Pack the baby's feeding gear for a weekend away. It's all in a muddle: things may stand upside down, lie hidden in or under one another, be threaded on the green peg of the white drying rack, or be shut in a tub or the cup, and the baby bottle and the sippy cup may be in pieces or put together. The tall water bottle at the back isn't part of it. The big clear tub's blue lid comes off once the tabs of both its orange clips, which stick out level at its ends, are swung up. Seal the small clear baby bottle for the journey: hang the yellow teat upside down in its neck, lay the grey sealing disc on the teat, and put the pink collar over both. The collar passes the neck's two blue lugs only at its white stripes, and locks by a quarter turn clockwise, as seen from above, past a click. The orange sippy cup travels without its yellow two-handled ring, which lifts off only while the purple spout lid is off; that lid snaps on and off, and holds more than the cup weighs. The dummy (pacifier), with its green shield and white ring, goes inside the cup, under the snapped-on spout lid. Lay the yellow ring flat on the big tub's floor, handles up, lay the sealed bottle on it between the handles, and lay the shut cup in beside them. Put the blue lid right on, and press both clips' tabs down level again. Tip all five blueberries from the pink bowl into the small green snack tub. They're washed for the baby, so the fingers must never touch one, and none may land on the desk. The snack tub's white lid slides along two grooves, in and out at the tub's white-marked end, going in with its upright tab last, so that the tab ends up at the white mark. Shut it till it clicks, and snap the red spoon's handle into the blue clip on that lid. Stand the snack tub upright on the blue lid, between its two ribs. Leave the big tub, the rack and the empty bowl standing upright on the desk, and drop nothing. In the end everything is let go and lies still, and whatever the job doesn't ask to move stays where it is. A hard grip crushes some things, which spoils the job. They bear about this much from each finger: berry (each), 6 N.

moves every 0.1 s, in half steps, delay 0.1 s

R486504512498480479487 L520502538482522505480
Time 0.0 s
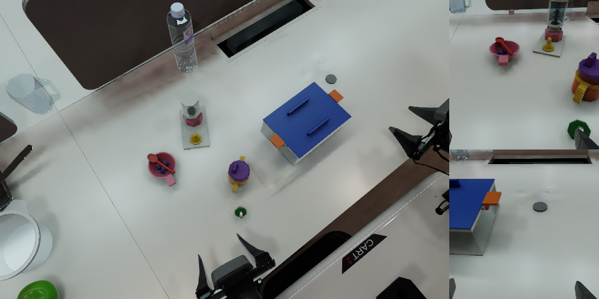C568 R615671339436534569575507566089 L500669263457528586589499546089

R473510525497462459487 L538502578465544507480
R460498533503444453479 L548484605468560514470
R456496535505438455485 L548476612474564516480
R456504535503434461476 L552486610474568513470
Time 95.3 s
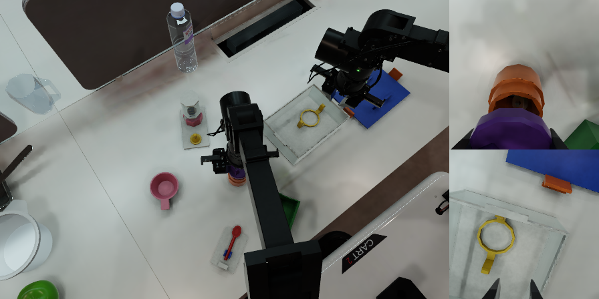C568 R573666348508599509580499441022 L512677308500600499600500506052

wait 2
L503514500501494498490
L503524500503490500490
L502524501504492501490
L499518504504496501490
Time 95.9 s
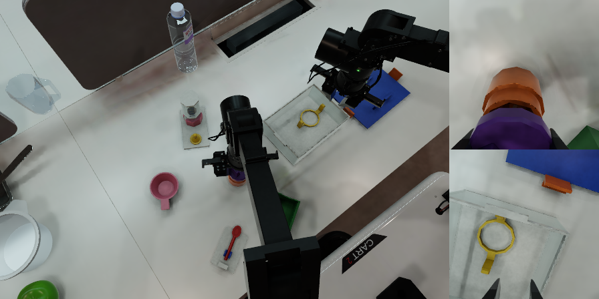C568 R573666348508599509580499441022 L512680307500600499600500508052

L499524504
L499532504
L499530504
L499528504
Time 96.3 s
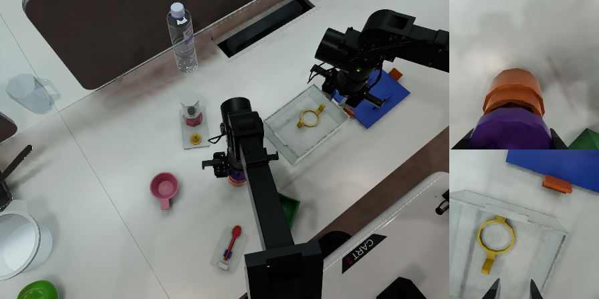C568 R573666348508599509580499441022 L512680307500600502600500509052

L499528504
L499528504
L499528504
L500528503
L500524500
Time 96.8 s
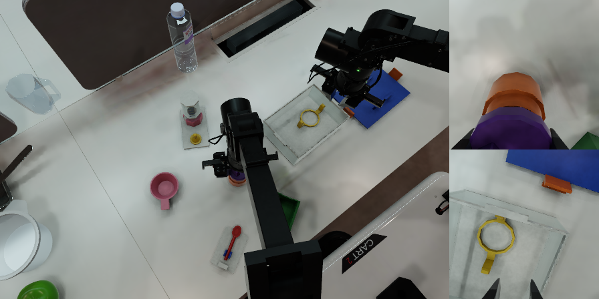C568 R573666348508599509580499441022 L512682308500600502600500509052

L500510500
L498510499
L498510499500498500514
L500510500499498502510
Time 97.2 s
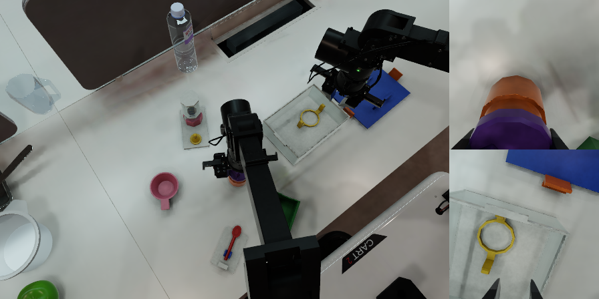C568 R573666348508599509580499441022 L513683308500600501600500509053

L500506500499498502507
L497498500
L497498500
L497498500
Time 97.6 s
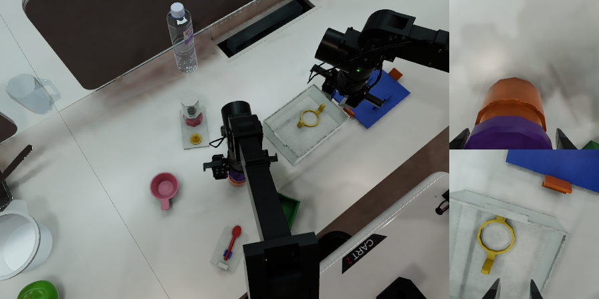C568 R573666348508599509580499441022 L513685308500600500600500509061

R544492507499476504500 L497460500
R589486516497452508500 L498424499
R611474527501438513500 L499412494500514490500
R605476528505432513500 L500420486497528480500
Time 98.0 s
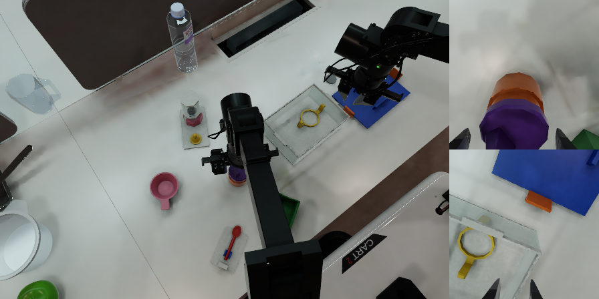C568 R585665349504600507589499455022 L512676309500600502600500509061

R594480522508434513500 L500458483496546468500
R588480520509438511500 L499496484498558462500
R547486513507460507500 L502518487505564457500
R511494505505480503500 L503516492514564456500
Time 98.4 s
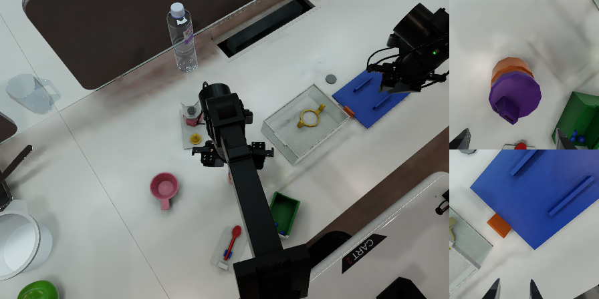C568 R604661353494599510599507488022 L511669308518598500597482483061

R493500500502492504500 L503512495525562457500
R494498501 L503514495531558456500
R494496501 L502512497537556455500
R496496502 L503512500541554455500
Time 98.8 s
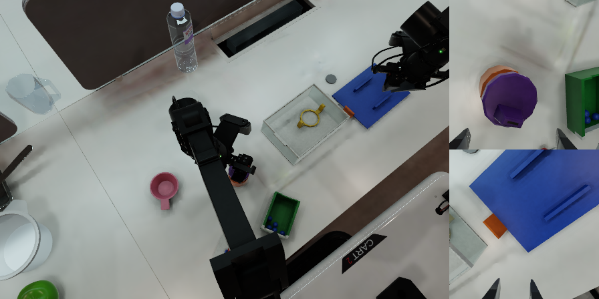C568 R605661354493599511599508494022 L509672307543590503577465447061

R496496502 L505510496545550456500
L507508497550548457500
L506508499556540461500
L503506500562534463500
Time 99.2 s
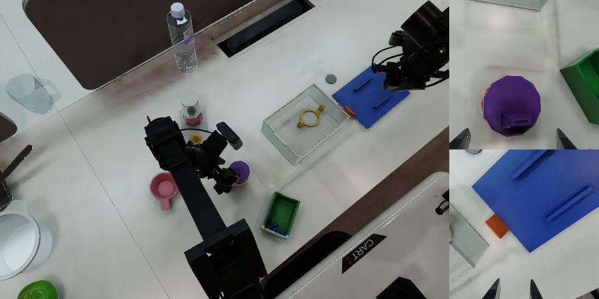C568 R604661354492599511599509494022 L508675306566575510549468419061

L500504503567528467500
L499506504570524466500
L504500505548514477500
L507492505524506487500
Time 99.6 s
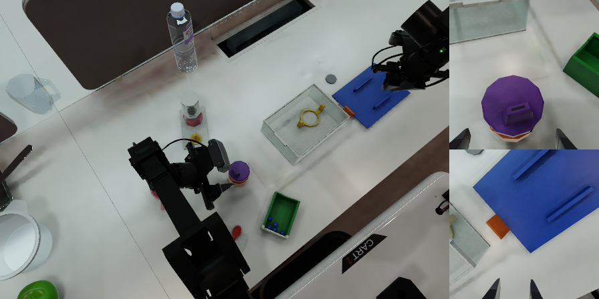C568 R604661354492599511599509494022 L506678306580555522530494405061

L508488503507502493500
L508488503502500494500
L507492500500498493500
L507494500500498493500
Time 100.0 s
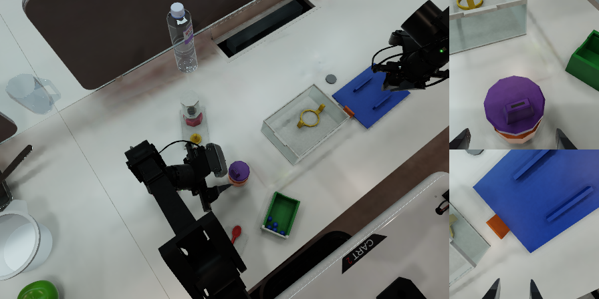C568 R604661354492599511599509494022 L506678306582553524528500404061

L504494501
L503496500
hold
hold
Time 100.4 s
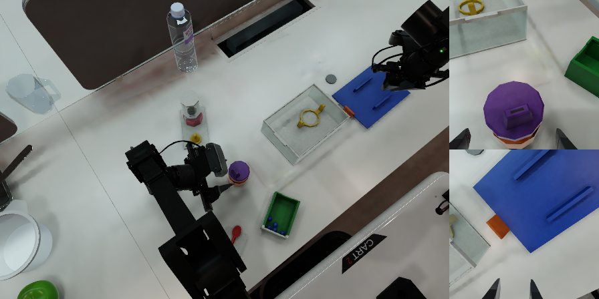C568 R604661354492599511599509494022 L507677306583551524529499404061

hold
L515518506
L529536511
L531540515
L524532514503500502500
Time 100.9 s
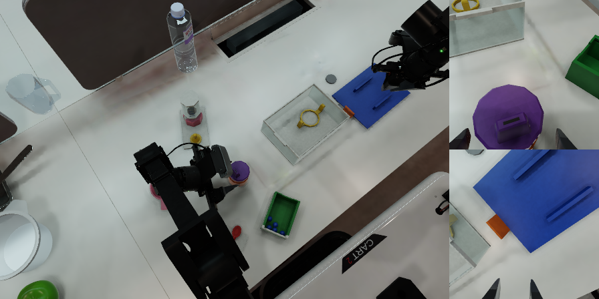C568 R604661354492599511599509494022 L511681307584550523528498404061

L515526513
L512522511
L507514507
L504506505
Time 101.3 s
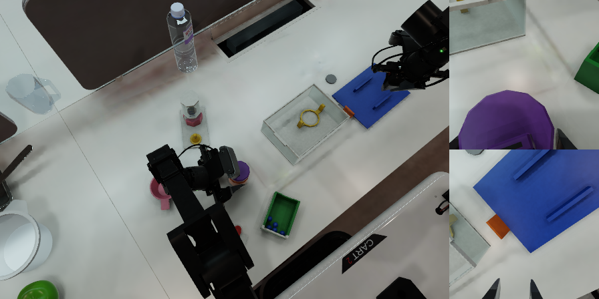C568 R604661354492599511599509494022 L514686308583550524527500404061

hold
hold
hold
L499502502503498500476
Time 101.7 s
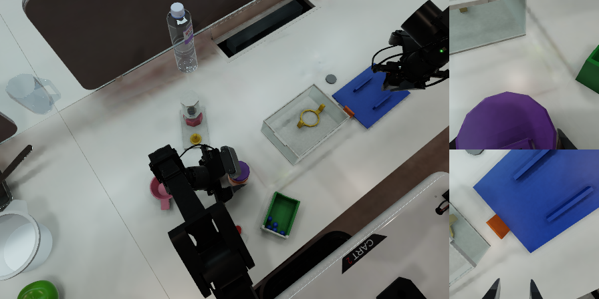C568 R604661354492599511599509494022 L514687309583550524527500404061

L499500502503498500476
L499498502502500501486
L497500500500500503487
L497500500500500503487
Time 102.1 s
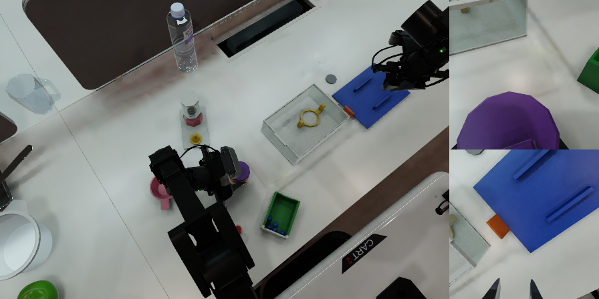C568 R604661354492599511599509494022 L515687309583550525528500404052

L502460501501504506490
L506422502504506508490
L527400514513522524490
L544408524517534541490
